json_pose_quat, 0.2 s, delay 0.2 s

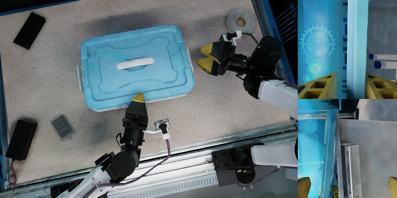R 367 -209 159, 43 89 -11, -6 -9 -99, 86. L 263 18 217, 93 -36 6, 5 -3 -100, 25. Camera 172 13 761, 15 -3 -99, -20 -98 0
{"right": {"position": [0.367, -0.209, 0.159], "rotation": [0.652, -0.724, 0.171, -0.146], "gripper": 0.086}, "left": {"position": [0.263, 0.018, 0.217], "rotation": [0.407, -0.393, 0.563, -0.602], "gripper": 0.025}}

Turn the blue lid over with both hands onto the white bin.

{"right": {"gripper": 0.087}, "left": {"position": [0.244, 0.020, 0.196], "rotation": [0.383, -0.426, 0.589, -0.569], "gripper": 0.026}}
